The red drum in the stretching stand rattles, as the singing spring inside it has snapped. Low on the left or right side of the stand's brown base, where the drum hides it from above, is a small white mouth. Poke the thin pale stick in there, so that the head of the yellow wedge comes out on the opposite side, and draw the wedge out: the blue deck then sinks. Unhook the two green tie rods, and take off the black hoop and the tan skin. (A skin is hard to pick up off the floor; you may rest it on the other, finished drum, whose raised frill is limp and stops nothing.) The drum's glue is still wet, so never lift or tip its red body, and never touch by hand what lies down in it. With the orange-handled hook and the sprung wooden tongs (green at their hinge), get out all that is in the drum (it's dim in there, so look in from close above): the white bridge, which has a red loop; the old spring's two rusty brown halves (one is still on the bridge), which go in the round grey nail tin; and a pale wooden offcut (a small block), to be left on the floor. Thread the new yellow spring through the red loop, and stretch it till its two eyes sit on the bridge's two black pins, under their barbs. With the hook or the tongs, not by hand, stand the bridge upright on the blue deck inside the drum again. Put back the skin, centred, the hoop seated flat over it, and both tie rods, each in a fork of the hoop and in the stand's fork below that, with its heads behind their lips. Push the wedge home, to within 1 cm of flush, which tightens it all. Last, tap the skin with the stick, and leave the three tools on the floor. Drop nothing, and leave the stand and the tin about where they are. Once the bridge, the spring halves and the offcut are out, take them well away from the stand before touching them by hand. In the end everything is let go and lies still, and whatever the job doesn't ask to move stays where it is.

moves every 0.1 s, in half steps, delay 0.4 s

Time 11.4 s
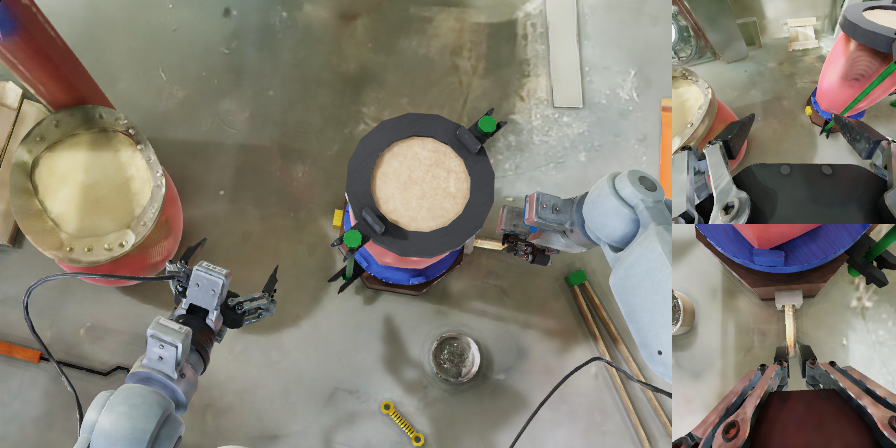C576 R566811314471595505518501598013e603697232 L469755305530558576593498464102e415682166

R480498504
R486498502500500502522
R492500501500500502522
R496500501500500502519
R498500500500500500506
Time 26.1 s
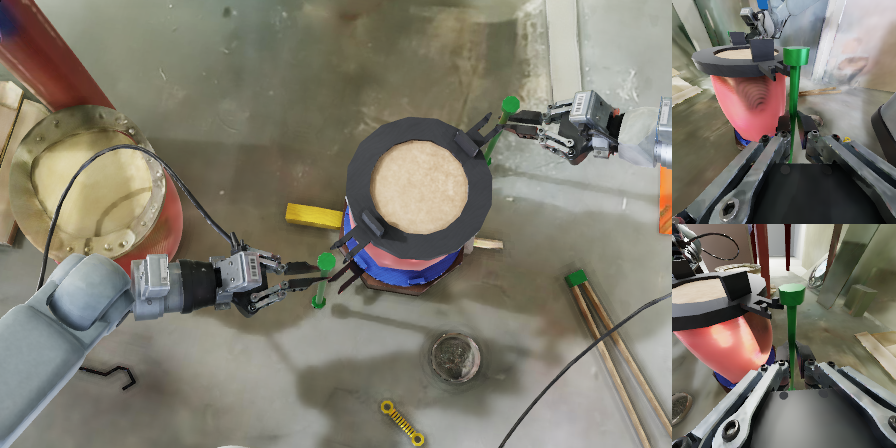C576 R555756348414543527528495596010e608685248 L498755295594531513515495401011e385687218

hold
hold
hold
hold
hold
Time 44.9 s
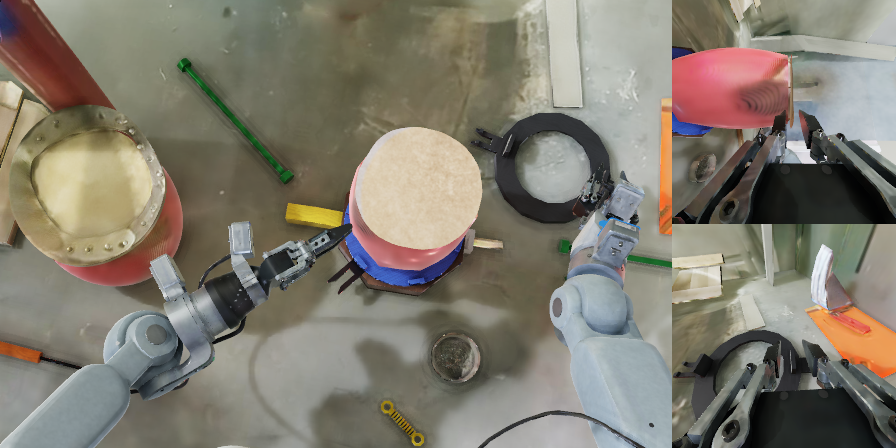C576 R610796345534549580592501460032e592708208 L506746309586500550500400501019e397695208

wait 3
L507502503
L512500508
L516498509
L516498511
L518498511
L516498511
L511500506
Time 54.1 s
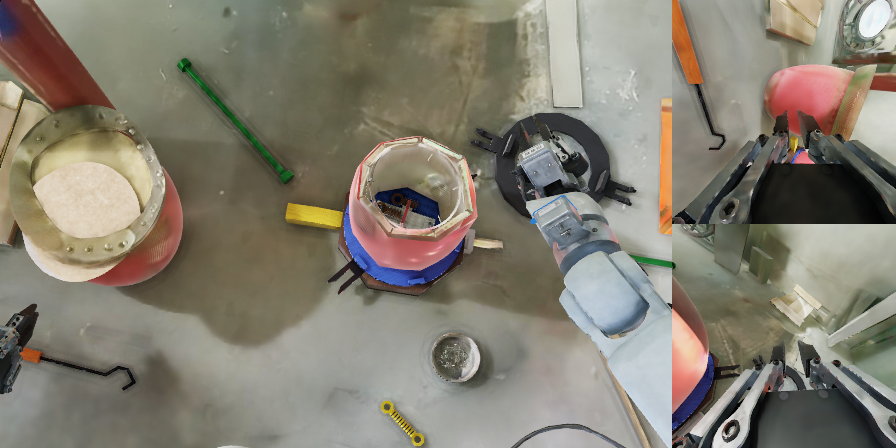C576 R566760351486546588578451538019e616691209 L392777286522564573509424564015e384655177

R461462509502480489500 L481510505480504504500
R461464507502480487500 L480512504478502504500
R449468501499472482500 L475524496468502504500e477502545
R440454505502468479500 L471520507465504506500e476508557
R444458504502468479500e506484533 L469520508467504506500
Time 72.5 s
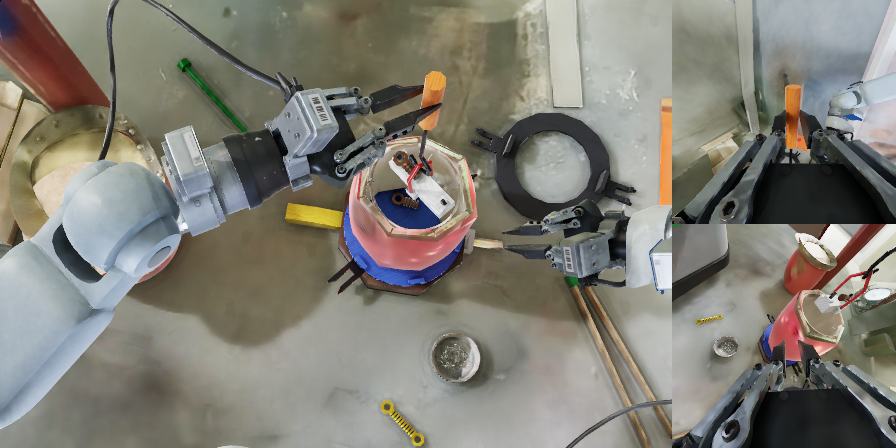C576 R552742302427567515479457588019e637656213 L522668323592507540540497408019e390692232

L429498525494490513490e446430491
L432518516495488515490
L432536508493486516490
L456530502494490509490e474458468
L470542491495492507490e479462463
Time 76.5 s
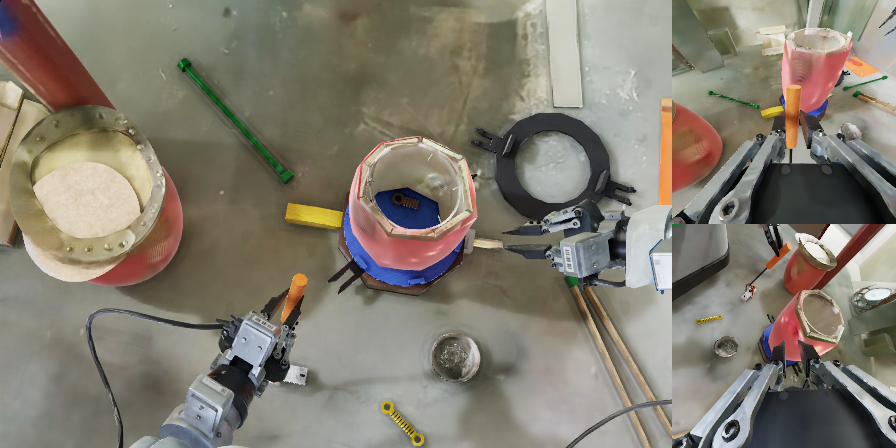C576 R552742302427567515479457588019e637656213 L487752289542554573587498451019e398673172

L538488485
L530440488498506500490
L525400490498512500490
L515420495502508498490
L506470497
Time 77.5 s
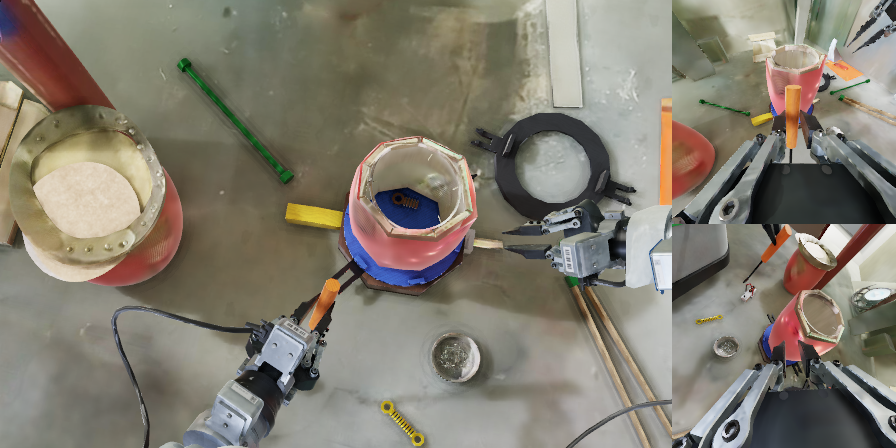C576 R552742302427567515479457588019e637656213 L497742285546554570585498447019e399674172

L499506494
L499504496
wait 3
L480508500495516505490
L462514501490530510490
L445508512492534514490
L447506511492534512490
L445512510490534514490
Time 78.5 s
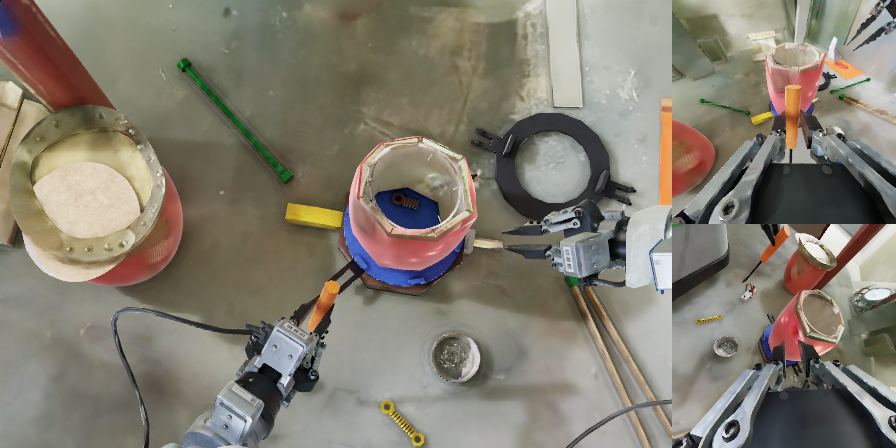C576 R552742302427567515479457588019e637656213 L497743284547556568583497445019e397672173

L445516510490534514490
L445522508490534514490
L440530507491532516490
L438538505491530520490
L439542501489530520490
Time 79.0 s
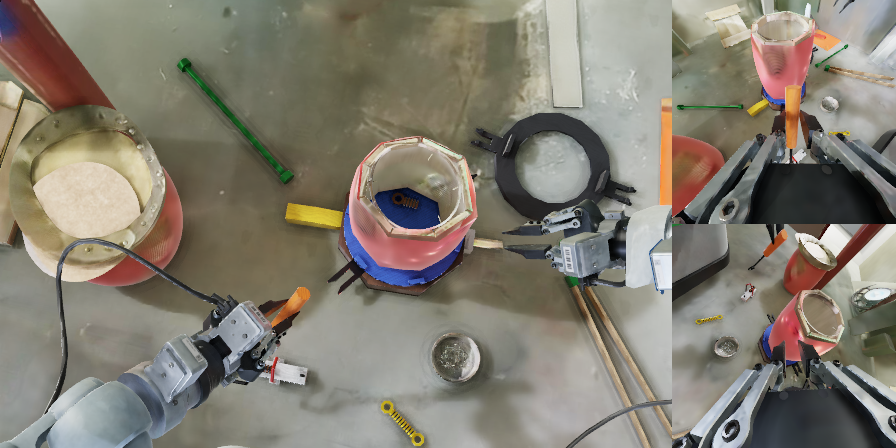C576 R552742302427567515479457588019e637656213 L485747283558568545563497422019e379663191

L441546498489526520490
L442550496490524522490
L460536495493516516490
L463536496495516515490
L457546487491518518490
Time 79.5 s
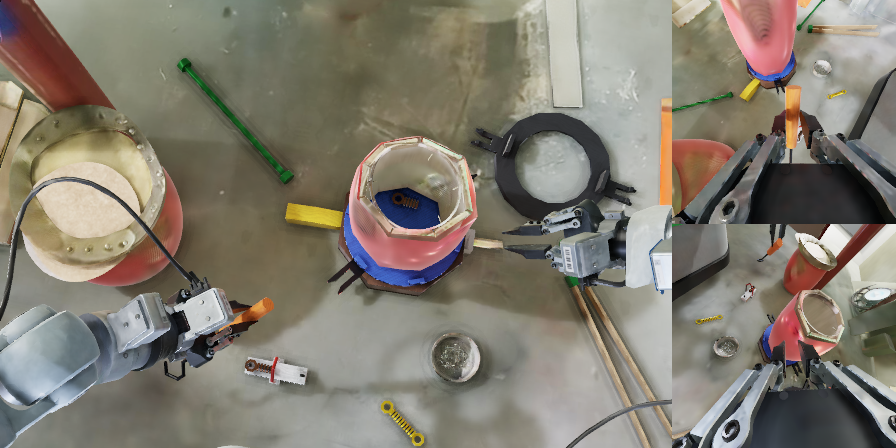C576 R552742302427567515479457588019e637656213 L472756282557580521539496408019e369654210

L460542491493516518490
L460544493493516518490
L457548487491518520490
L460544493493514518490
L462544493493514516490
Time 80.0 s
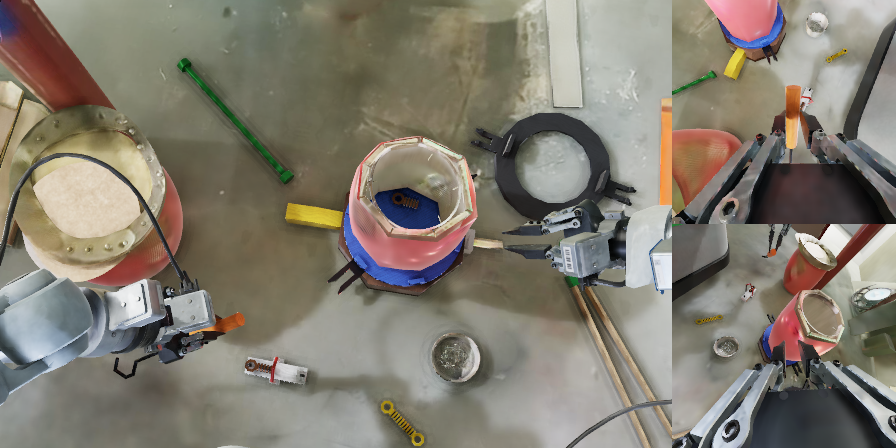C576 R552742302427567515479457588019e637656213 L460767279545589505524494403019e367653223

L457550489491518518490
L460544491491516518490
L462544491491514518490
L457550489491516520490
L464544490493514516490
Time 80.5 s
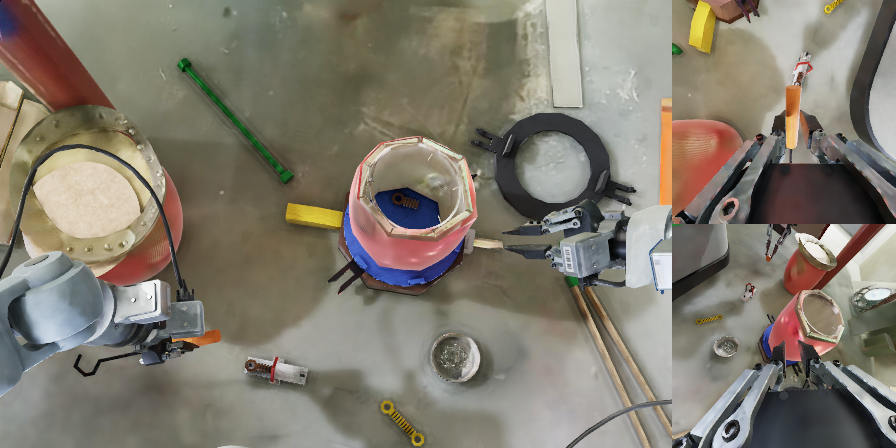C576 R552742302427567515479457588019e637656213 L449779275530595493510489401019e368658229

L462544491493516516490
L455550490491518520490
L464544490491514518490
L464546490493514516490
L457552489491518518490
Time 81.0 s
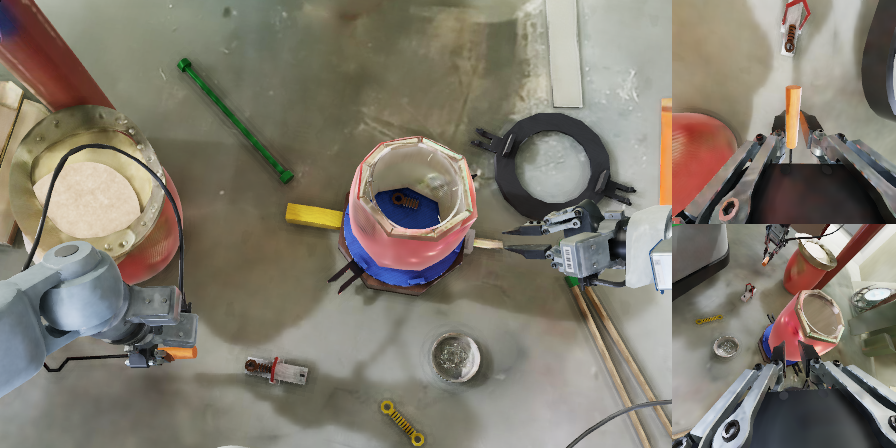C576 R552742302427567515479457588019e637656213 L439791271512598482498482402019e372667233

L468540490493512516490
L486534499497506509490
L490536502
L496540499e522534488
L496540503e524534486
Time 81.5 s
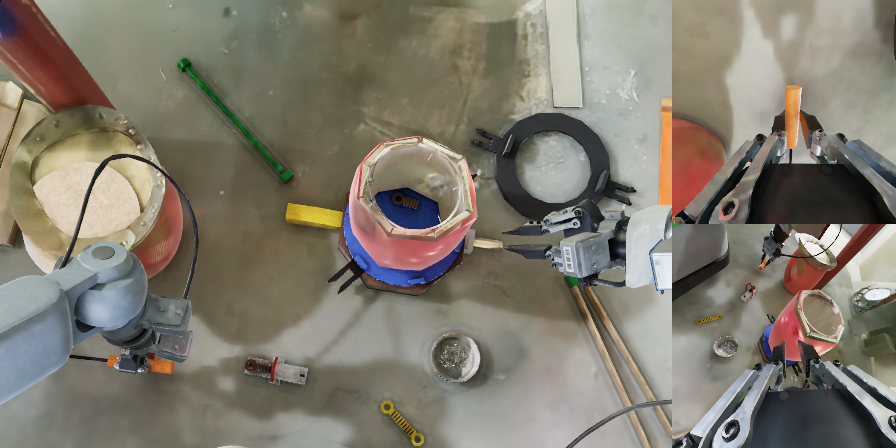C576 R552742302427567515479457588019e637656213 L428803267493596474487474404019e377676238

L502528500
L498516502
L499506504500500500516
L501500504500500500516
L501498506500500500514
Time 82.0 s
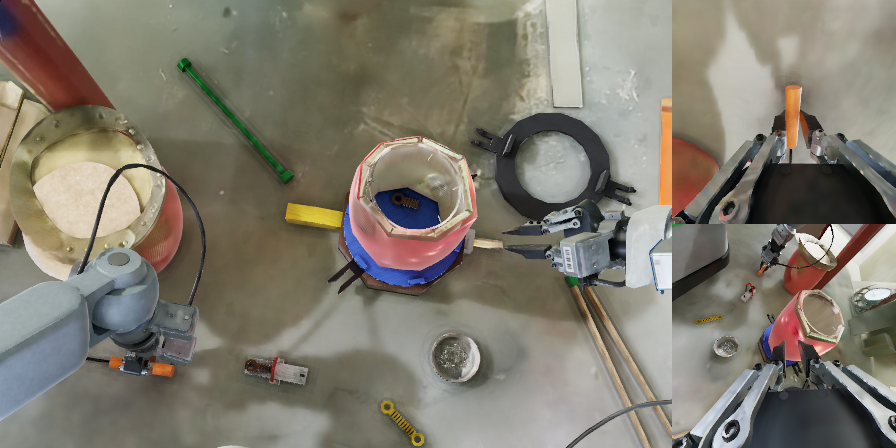C576 R552742302427567515479457588019e637656213 L427812267490596474486473405019e382682237

L503500504500500500505
L503500504
hold
L501498504
L501454504
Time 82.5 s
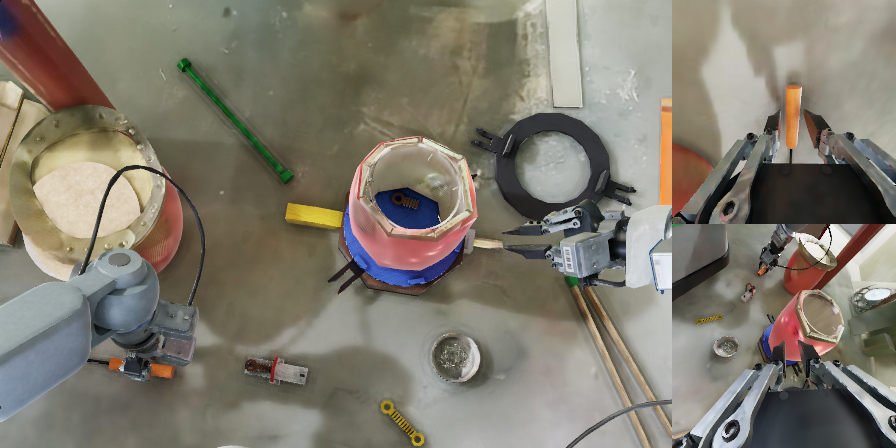C576 R552742302427567515479457588019e637656213 L426813267490596473486472405033e382683237

L503410504
L505432507
L513476502
L505498495
hold
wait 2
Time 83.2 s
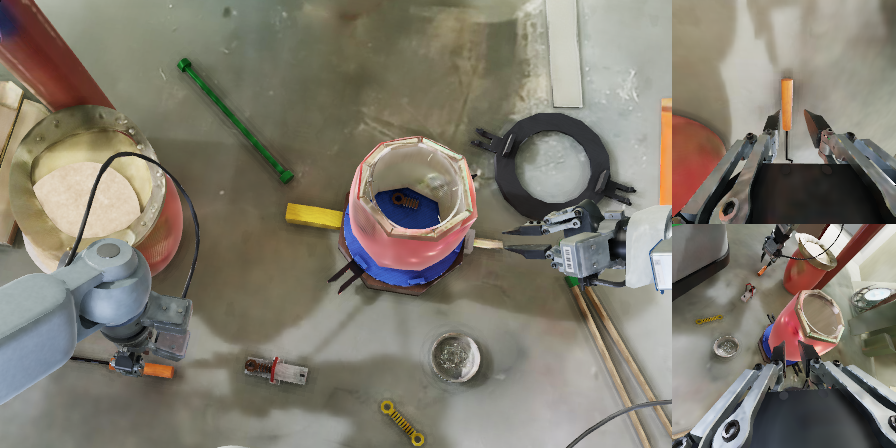C576 R552742302427567515479457588019e637656213 L426802268490596474486473405033e378677237

L531494501504500489500
L561490501508502478500
L573488501510502474500
L574486503510500474500
L572486503510500476500
L572486503512502476500
L574488503512502474500e502506467
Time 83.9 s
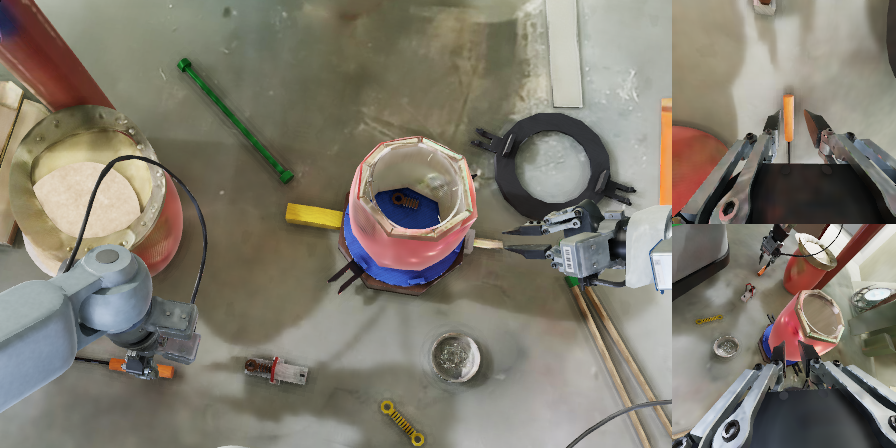C576 R552742302427567515479457588019e637656213 L434801267500597477483477404033e377676235

L571488502510500474500e505510469
L561490501508500478500
L543492502505500485500
L533506500503500491500
L525516502503500493500
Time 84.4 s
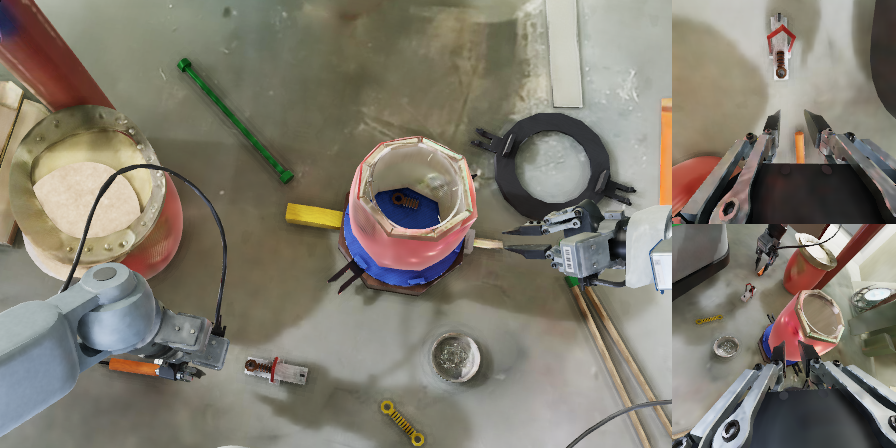C576 R552742302427567515479457588019e637656213 L453798268522597486479491403033e377676230

L520520500503500495500
L513518502502500498500
L512514500501500496500
L511512504
L509512503
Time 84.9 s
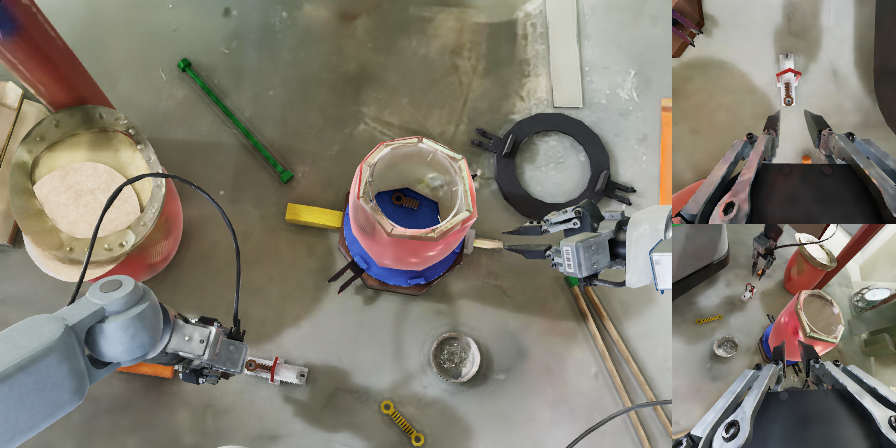C576 R552742302427567515479457588019e637656213 L463798268532594490478497403033e379679226

L510512500502500498500
L509510505
L504508501
L502504502
L501500504
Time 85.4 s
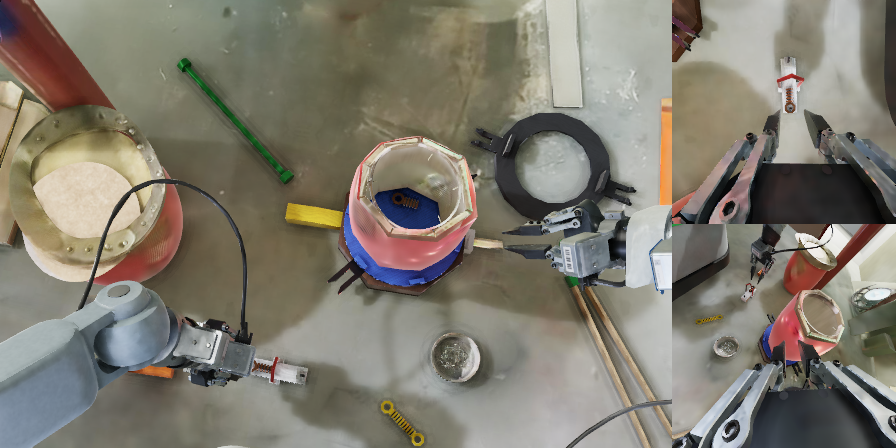C576 R552742302427567515479457588019e637656213 L466801268534593491478498402033e381681226

hold
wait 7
L500514500
L500526498500498498500
L497536494500494500500
L493536495500494500500
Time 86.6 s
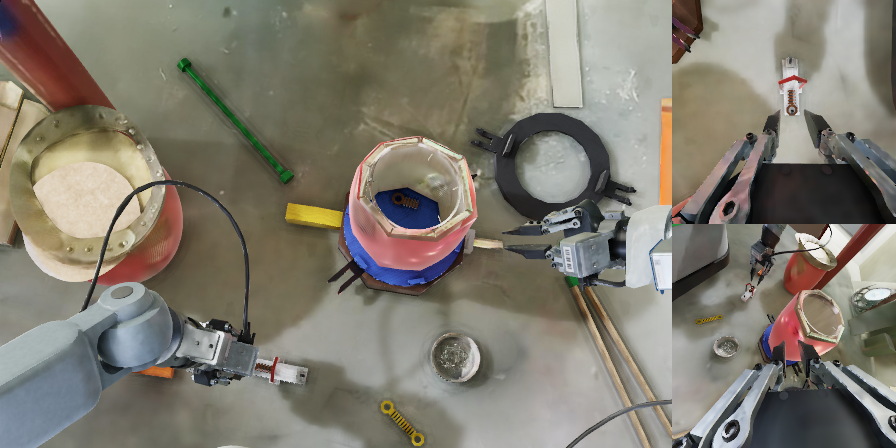C576 R552742302427567515479457588019e637656213 L467803268535593491478499402033e381683225

L494526491
L493518493
L497508494498498502466
L497504496498498502466
L498500498500500500477
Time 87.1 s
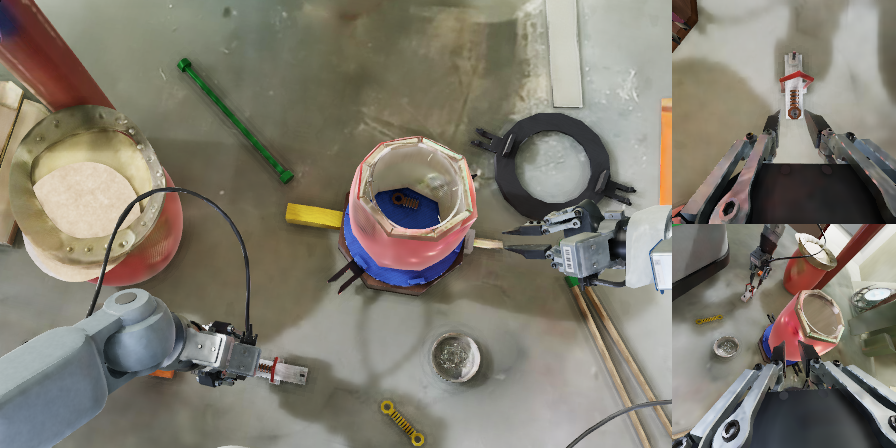C576 R552742302427567515479457588019e637656213 L467808268536593493480500402033e384685224

L500500498500500500482
L498500498500500500482
L498500498500500500482
L494500499
L488498500
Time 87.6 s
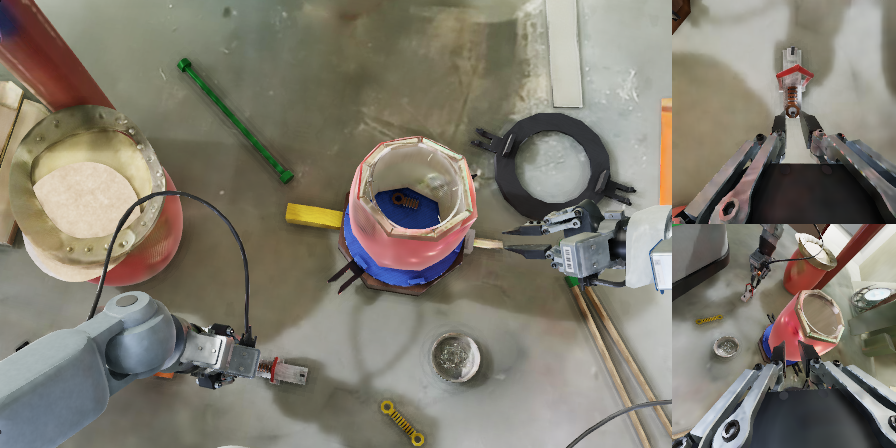C576 R552742302427567515479457588019e637656213 L467810268536593493481500402019e384686224

L490488500
L494478499
L496462499
L494452499
L490424502
L488400500
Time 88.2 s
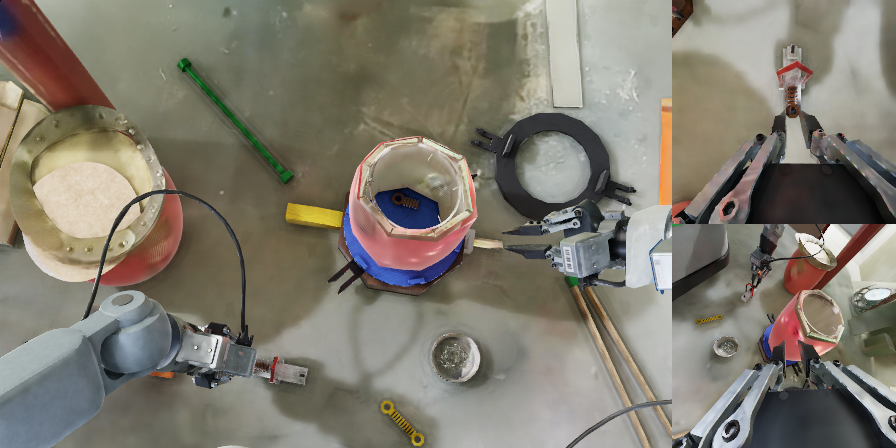C576 R552742302427567515479457588019e637656213 L466808268536593493481500402019e383684224

L523424502
L561458499499502496490
L556480496
L551492501
L563502499500500498490
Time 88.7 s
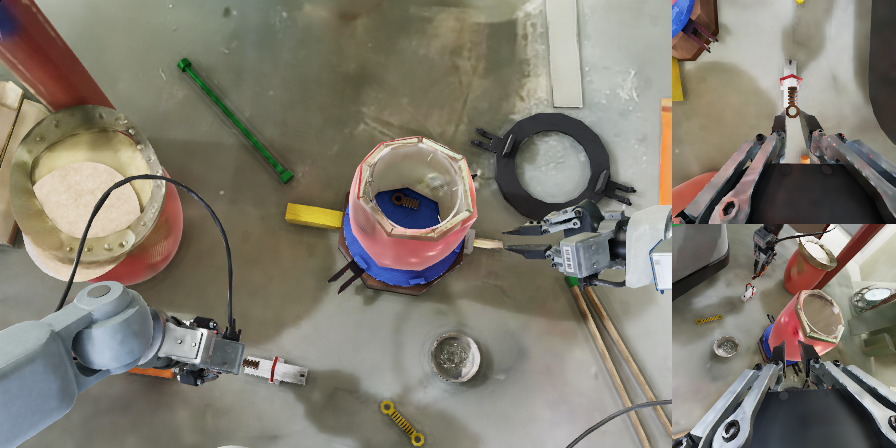C576 R552742302427567515479457588019e637656213 L464792269535593493482500402019e377676225

L581500498499500494490
L545502500
L543504501498500498490
L557506498498500498490e540544495
L577502498499500494490e552552493
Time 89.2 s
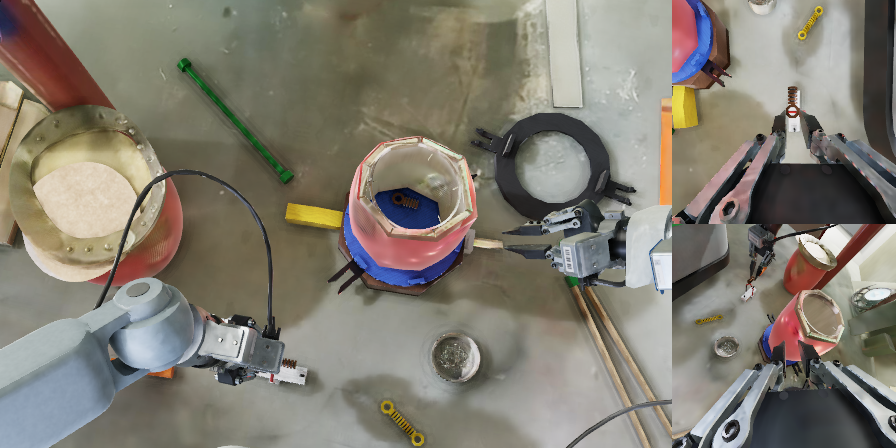C576 R552742302427567515479457588019e637656213 L479789268538592493481500402019e382683226

L544504498
L541506501
L555510500498498498490
L577506497
L540508499
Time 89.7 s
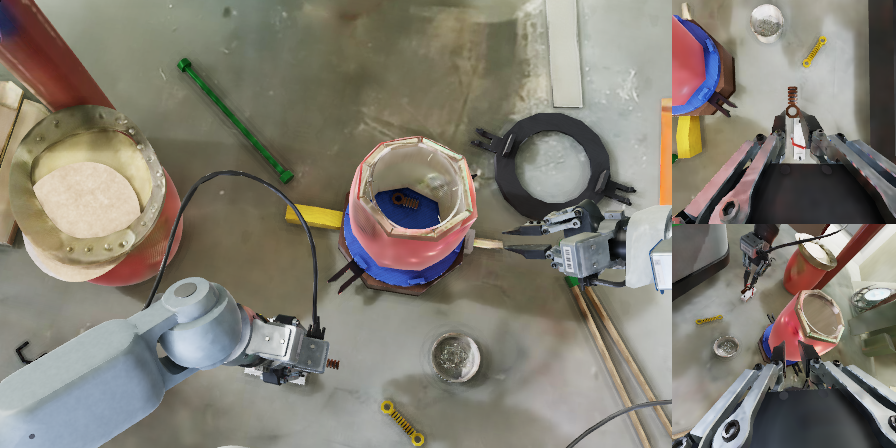C576 R552742302427567515479457588019e637656213 L494789268541591492481500402019e391693226

L542508499500500498490e541530489
L555514498e554536486
L574514493497500494490
L542512497
L539514501
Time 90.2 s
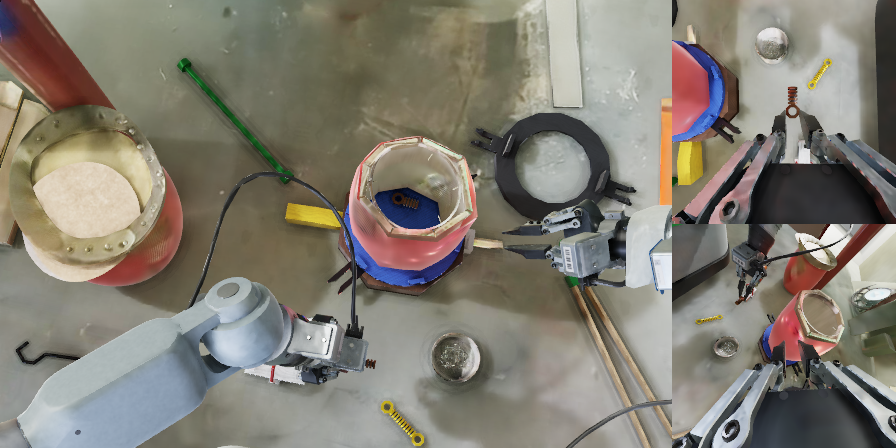C576 R552742302427567515479457588019e637656213 L507790269542590492481500402019e400701227

L555516500500500498490e557528490
L575516497e573532485
L540514497
L538514497498498498490
L551516499
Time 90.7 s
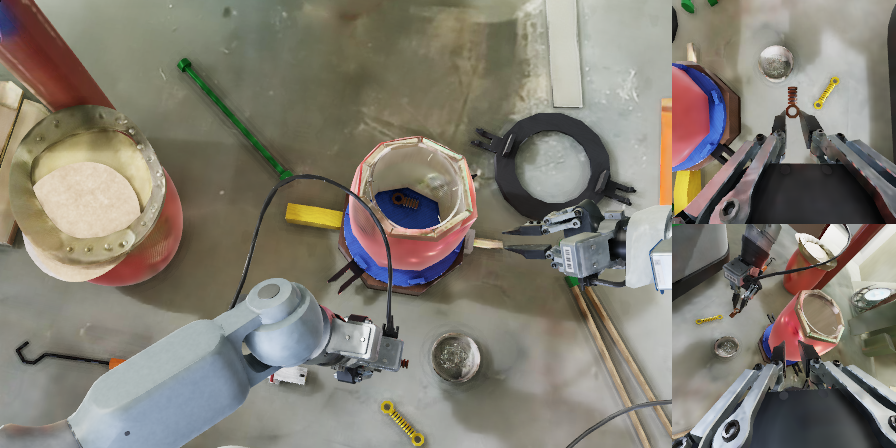C576 R552742302427567515479457588019e637656213 L521793268545589492481500402019e411707226

L560516497
L542514499498500498490
L526522499e533508494
L516528499e527506491
L511528496
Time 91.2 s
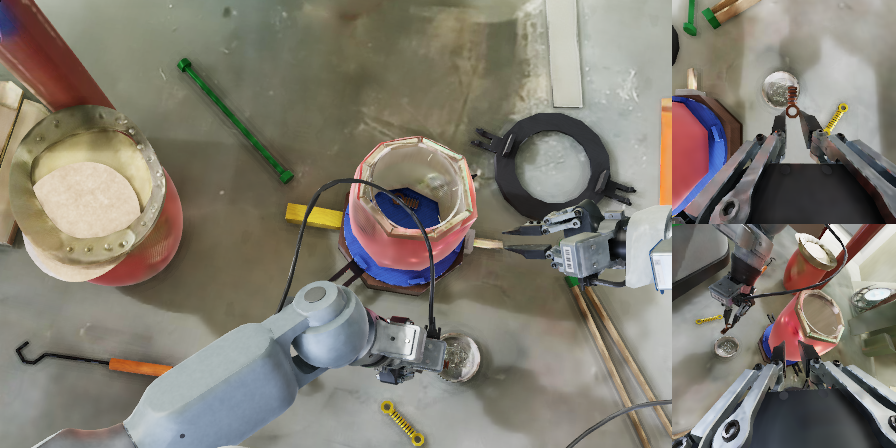C576 R552742302427567515479457588019e637656213 L536796268547588491482500402019e424713225

L506524497
L506518499
L506514501
L506514499
L506514499
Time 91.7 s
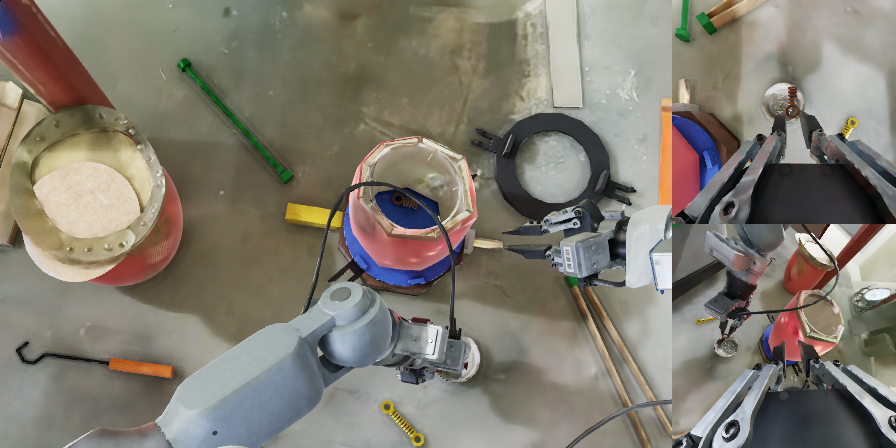C576 R552742302427567515479457588019e637656213 L542800268548587491482499402019e432715225

L506516499
L504510499
L500504500e495500509
Le493498507
L496502501
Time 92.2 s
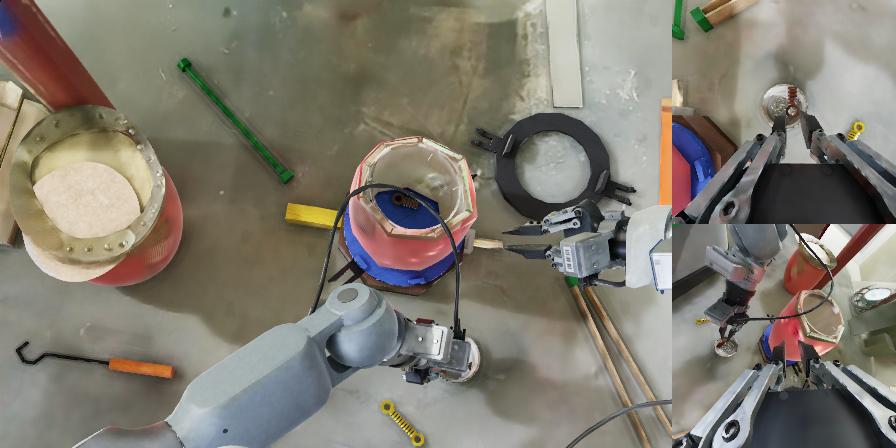C576 R552742302427567515479457588019e637656213 L544804268548587491482499402019e434715225

L498502498
L498502498
L498502498
hold
hold
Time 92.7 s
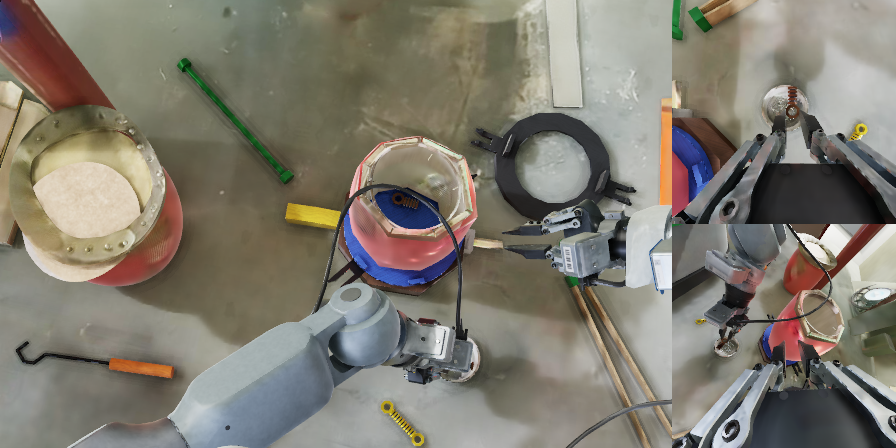C576 R552742302427567515479457588019e637656213 L545804268548587491482499402019e435716227

L500516500
L502530502
L505538503
L507536505
L503526506e502500520
L501514504e494498521
L499506504502502500514
L500502500500500498507
L500500502500500500505
